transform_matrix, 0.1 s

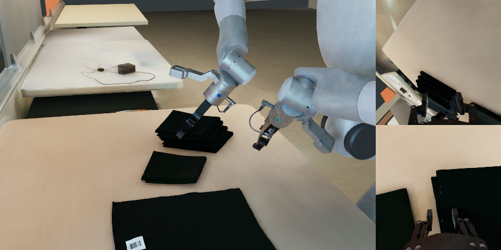R 440 -165 62, 53 -30 -79, -49 -87 0, 35. L 251 -27 88, 3 -73 -68, 53 59 -61, 50. Camera 635 941 545, -17 -91 -38, -98 19 0
right matrix: 0.690 -0.488 0.534 0.440 -0.388 -0.873 -0.296 -0.165 0.611 -0.003 -0.792 0.062; gripper: 0.035
left matrix: -0.848 0.528 0.034 0.251 0.338 0.591 -0.732 -0.027 -0.407 -0.610 -0.680 0.088; gripper: 0.050

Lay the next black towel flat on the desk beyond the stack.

right matrix: 0.690 -0.489 0.533 0.440 -0.387 -0.872 -0.299 -0.165 0.611 0.001 -0.791 0.056; gripper: 0.000
left matrix: -0.849 0.528 0.034 0.252 0.338 0.592 -0.732 -0.027 -0.406 -0.610 -0.681 0.088
